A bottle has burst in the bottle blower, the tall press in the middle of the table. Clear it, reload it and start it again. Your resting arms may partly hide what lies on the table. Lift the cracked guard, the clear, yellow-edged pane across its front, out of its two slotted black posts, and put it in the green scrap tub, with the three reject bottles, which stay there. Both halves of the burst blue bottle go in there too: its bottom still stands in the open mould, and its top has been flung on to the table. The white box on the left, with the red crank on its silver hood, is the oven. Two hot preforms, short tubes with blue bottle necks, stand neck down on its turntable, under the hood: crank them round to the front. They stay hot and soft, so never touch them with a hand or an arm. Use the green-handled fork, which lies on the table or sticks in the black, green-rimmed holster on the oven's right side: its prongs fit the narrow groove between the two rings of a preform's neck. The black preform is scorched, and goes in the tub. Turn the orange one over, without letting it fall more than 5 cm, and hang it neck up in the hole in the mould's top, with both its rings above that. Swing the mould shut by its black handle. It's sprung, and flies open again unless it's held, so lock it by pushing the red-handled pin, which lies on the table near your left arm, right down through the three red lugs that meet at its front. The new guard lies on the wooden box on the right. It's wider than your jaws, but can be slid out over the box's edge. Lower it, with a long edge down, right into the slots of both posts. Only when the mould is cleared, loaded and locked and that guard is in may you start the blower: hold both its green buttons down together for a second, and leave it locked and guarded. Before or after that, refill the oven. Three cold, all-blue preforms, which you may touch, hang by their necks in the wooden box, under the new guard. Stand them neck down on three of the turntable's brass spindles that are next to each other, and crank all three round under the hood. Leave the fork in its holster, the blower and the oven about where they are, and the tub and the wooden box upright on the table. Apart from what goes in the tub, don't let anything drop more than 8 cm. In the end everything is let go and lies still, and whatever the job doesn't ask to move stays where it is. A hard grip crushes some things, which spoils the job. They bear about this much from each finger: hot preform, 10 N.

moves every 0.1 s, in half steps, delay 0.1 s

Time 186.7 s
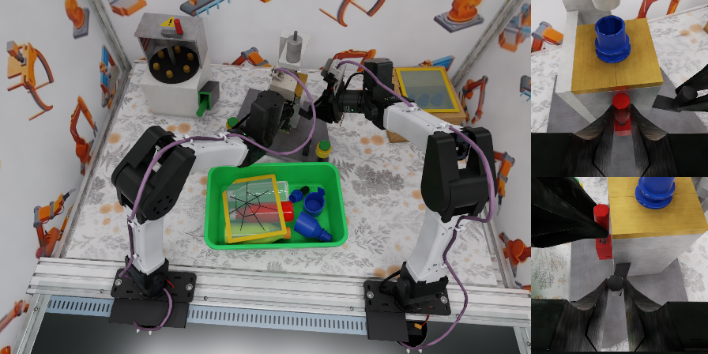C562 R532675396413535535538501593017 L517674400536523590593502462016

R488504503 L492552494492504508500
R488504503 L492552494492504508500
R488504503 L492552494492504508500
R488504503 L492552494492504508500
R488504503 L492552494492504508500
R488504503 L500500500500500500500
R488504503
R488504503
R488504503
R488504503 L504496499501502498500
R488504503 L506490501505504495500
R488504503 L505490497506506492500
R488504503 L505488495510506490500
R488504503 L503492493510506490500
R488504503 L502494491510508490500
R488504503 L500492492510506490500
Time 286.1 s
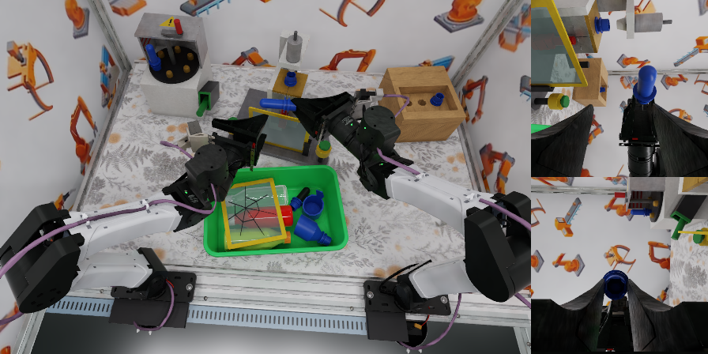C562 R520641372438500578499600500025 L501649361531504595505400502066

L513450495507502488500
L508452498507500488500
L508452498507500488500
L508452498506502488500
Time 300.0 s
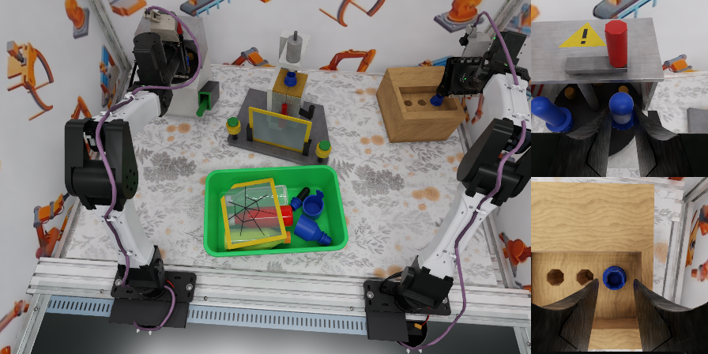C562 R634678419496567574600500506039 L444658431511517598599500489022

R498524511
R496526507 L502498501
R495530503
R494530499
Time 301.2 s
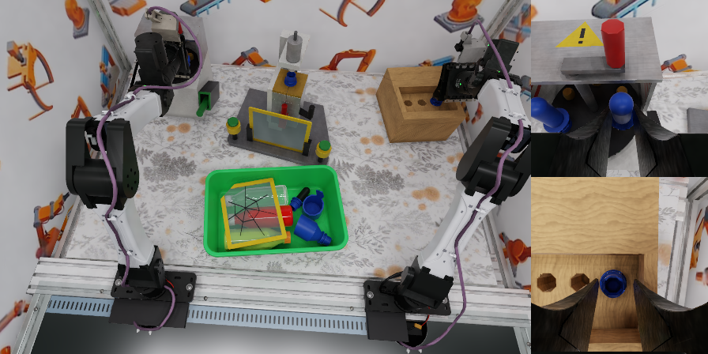C562 R634683420496566575600500506039 L444658431511517598599500489022

R498506500
hold
R504498501
hold
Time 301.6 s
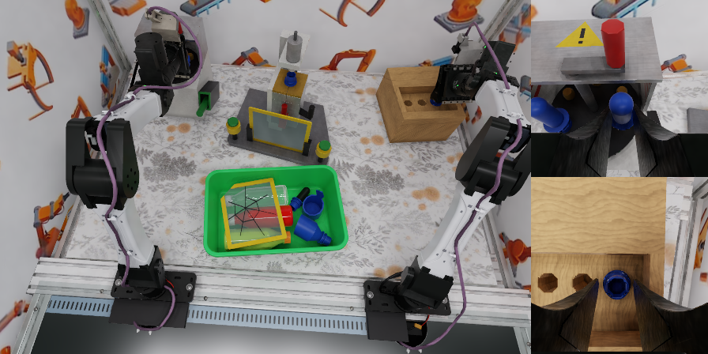C562 R633684420495566575600500507039 L444658431511517598599500489022

hold
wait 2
R501502496496502501473 L500508500498502500490
R500504490495502503473 L500514500
R496494484491502504483 L500520500496502499490
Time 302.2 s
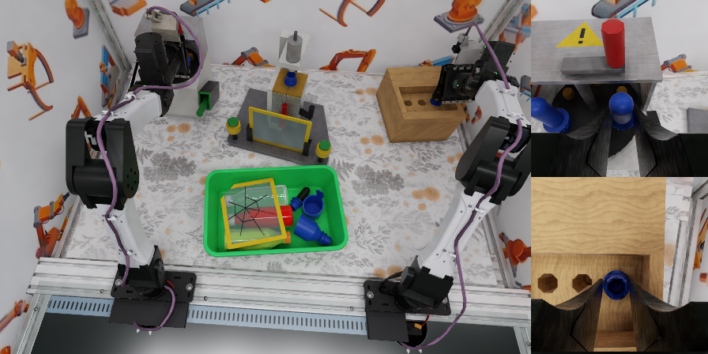C562 R633684420495566575600499507027 L444658431511517598599500489022

R494482481487500507488 L500528502494502499490
R493460477485500507488 L499536502492502500490
R492440473483500508488 L498538500492500500490
R487428470485500507490 L498530499494500501490
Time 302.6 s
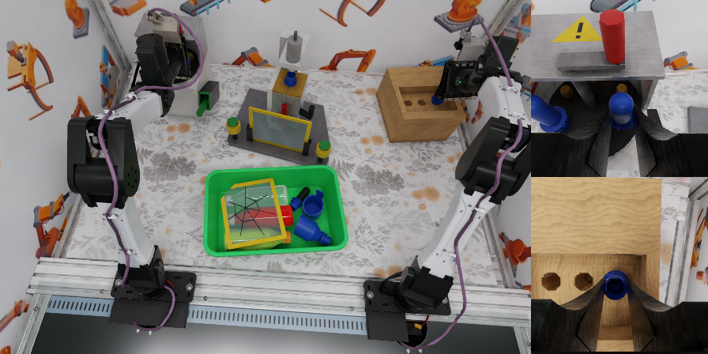C562 R633680420495567574600500506025 L444660432511518598599499489022

R482426467486498509490 L498526499494500501490
R483456469484498510490 L500526498494502501490
R481456472488498511490 L500526498494502501490
R477452472493496512490 L500526498494502501490
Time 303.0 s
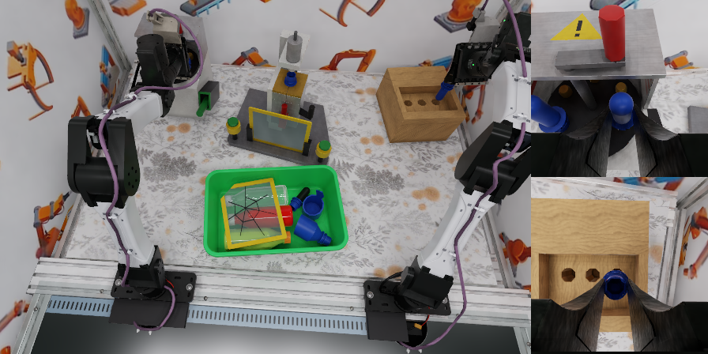C562 R633666419496567574600500506025 L444661432511519598599499489022

R476438475497496513490 L500526498494502501490
R452432480507496521490 L498524499
R430436481511494530490 L497516497
R426452480509494531490 L499506496
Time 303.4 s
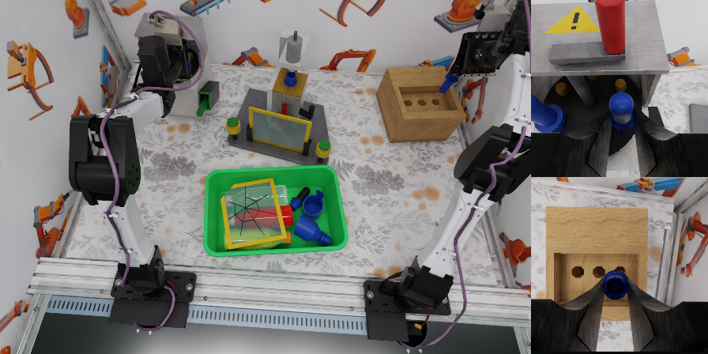C562 R631659417493567574600503506025 L444663432511520597599499489022

R413432477516496533490 L501506496
R400412476520496534490 L503506495
R395406471523496536490 L501508496
R395404473523496538490 L501506496
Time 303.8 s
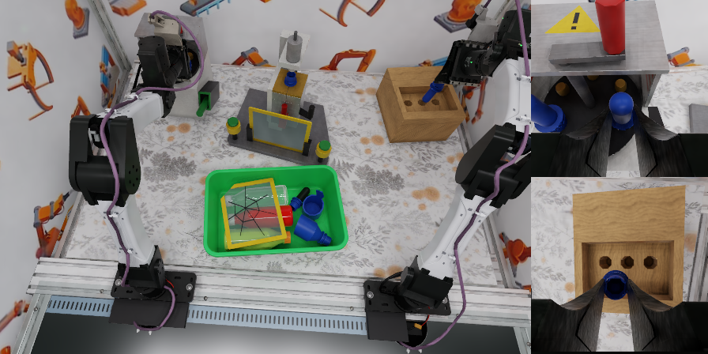C562 R620661413484568572598519505025 L444663432511520597599499489022

R397414470520496541490 L501506496
R401424470517496539490 L503506495
R398430468516496542490 L501506496
R395428465516496542490 L501506496
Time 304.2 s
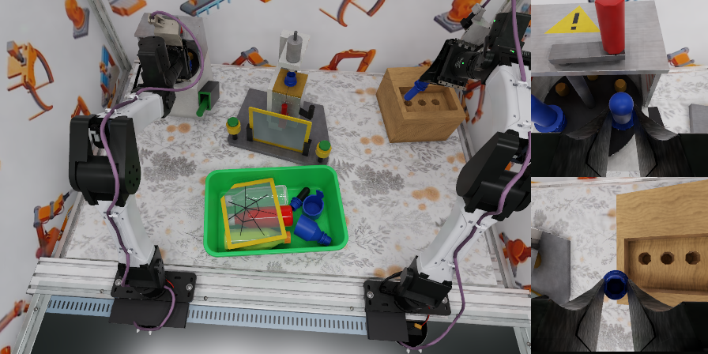C562 R606657408473561574593536504025 L444663432511520597599499488022

R400424466518496541490 L501506496
R400420466518496541490 L501506496
R400420466518498541490 L501506496
R404422467518498541490 L501506496
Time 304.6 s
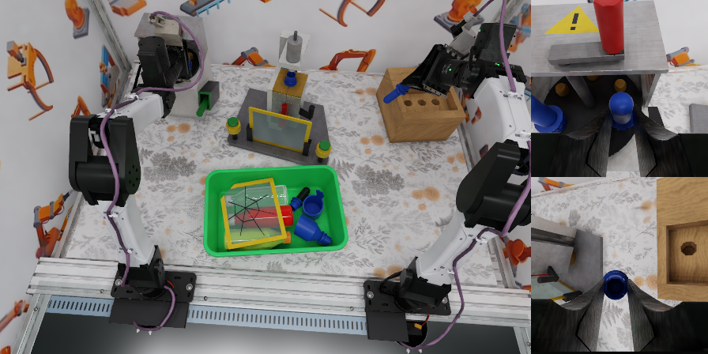C562 R594655403465556575586550503025 L444663432512520597599500488022

R402424465516498542490 L501506498
R402424465518498543490 L501506498
R408424466518498541490 L501506496
R408424464518500541490 L501506498
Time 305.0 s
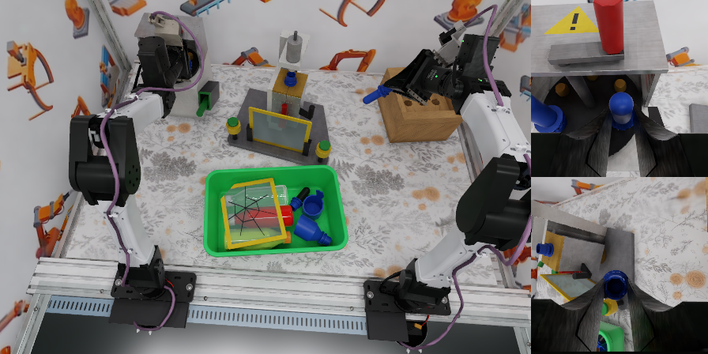C562 R580653398457548576576565502025 L444663432512519597599500488022

R408420466518502543490 L501506498
R415422468518502541490 L500506498
R416426466516502542490 L500506498
R420430465514504542490 L500506498
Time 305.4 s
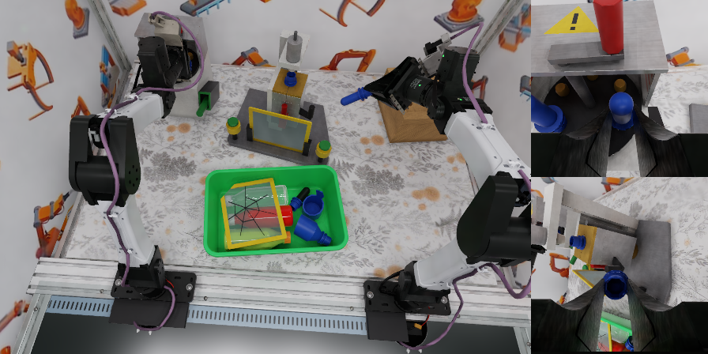C562 R566651393450538577563577503025 L444663432512520597599500488022

R422436463512504542490 L501506498
R420436463510504543490 L500504498
R422436463510506543490
R424438462508506543490
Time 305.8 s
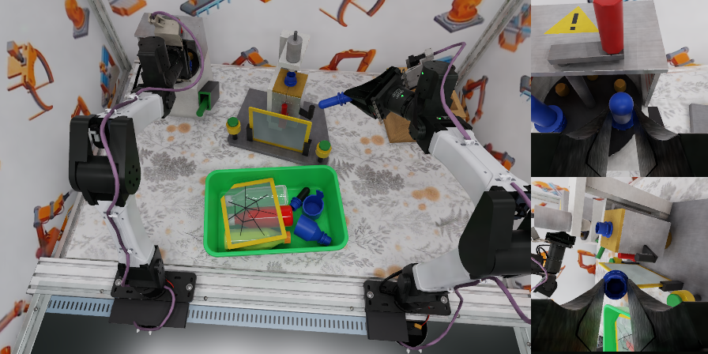C562 R553650387443530577548588501025 L444663432512520597599500488022

R424432464510506545490
R425426468513508546490
R432424471515510546490
R436424470514510544490
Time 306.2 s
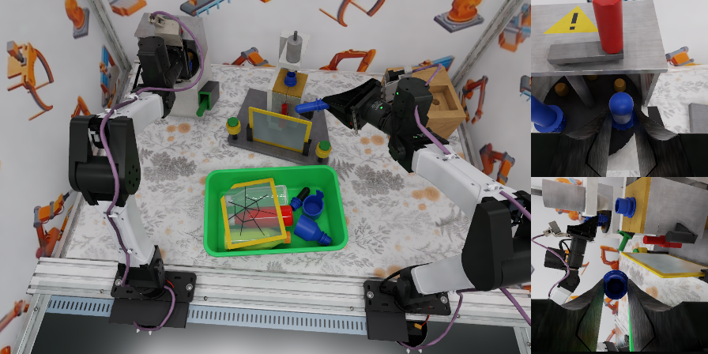C562 R538650381439522576531595498025 L445663432512520597599500488022

R445426474514510542490
R454426478513510540490
R465430481514508536490
R478434485513508530490
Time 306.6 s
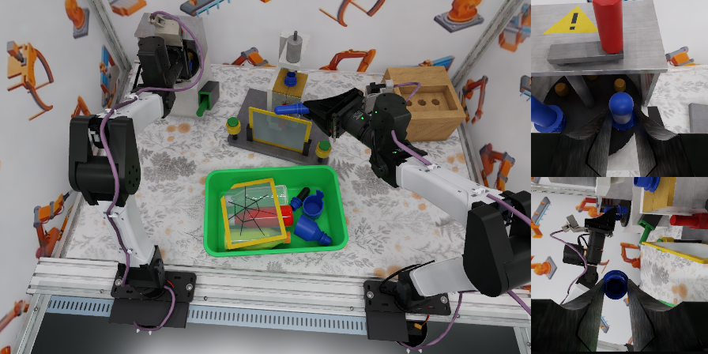C562 R527648376437513577516599496025 L445663432512520597599500488022

R483444488512506524490
R487452489509506521490
R487458487508504517490
R489464488507502515490
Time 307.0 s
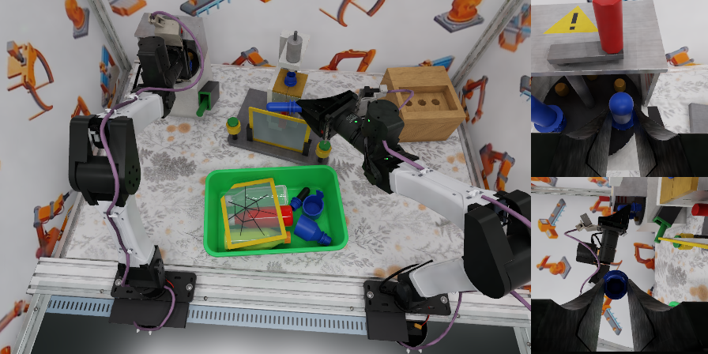C562 R523646374438507578508600497025 L445663432512520597599500488022

R489466488507502515490
R489468488507502513490
R489472488505502513490
R494472491505502511490
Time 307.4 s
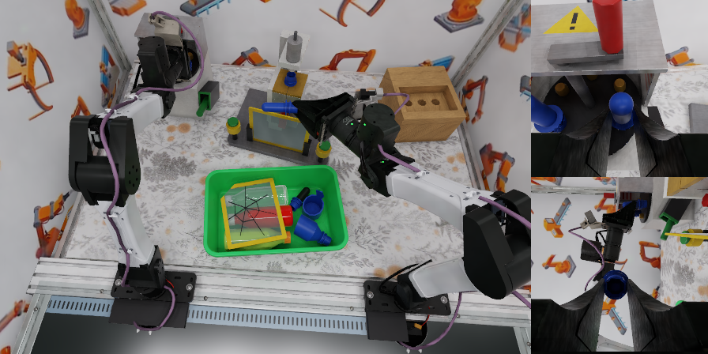C562 R520645373437505578504600497025 L445663432512520597599500488022

R499474496504502509490
R501474498506502509490
R503474497506502507490
R501476498506502507490
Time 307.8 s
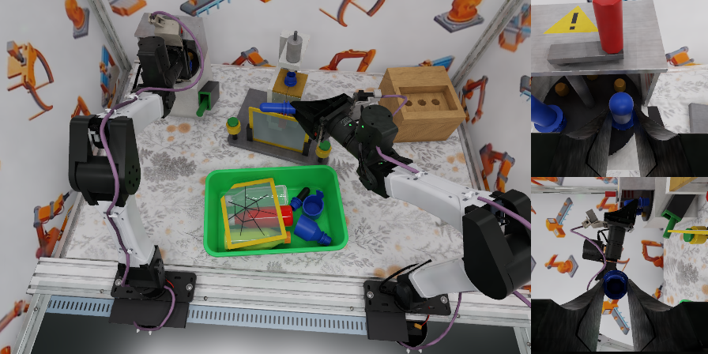C562 R520644372437504578503600497025 L445663432512520597599500488022

R501476498506502507490
R501478498506500507490
R501482496505500505490
R501486496
